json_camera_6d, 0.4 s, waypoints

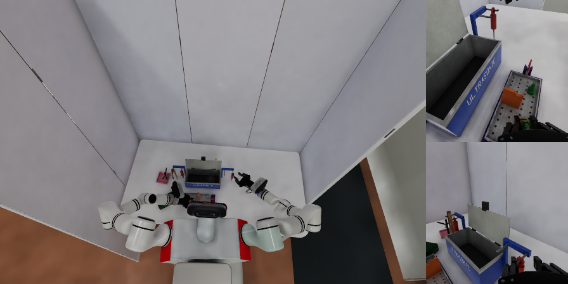R 150 207 1405, -64 -40 65, 73 -56 38, 32. L -130 362 1425, 61 23 76, 33 80 -50, 20. Camera 1447, 1 -54 -84
{"right": {"position": [0.150, 0.207, 1.405], "rotation": [-0.217, -0.722, -0.657, 0.734, -0.564, 0.377], "gripper": 0.032}, "left": {"position": [-0.130, 0.362, 1.425], "rotation": [0.721, -0.558, -0.411, 0.330, 0.798, -0.504], "gripper": 0.020}}

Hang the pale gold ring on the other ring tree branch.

{"right": {"position": [0.150, 0.207, 1.404], "rotation": [-0.217, -0.722, -0.657, 0.735, -0.564, 0.377], "gripper": 0.032}, "left": {"position": [-0.130, 0.357, 1.417], "rotation": [0.721, -0.559, -0.409, 0.332, 0.797, -0.505], "gripper": 0.014}}
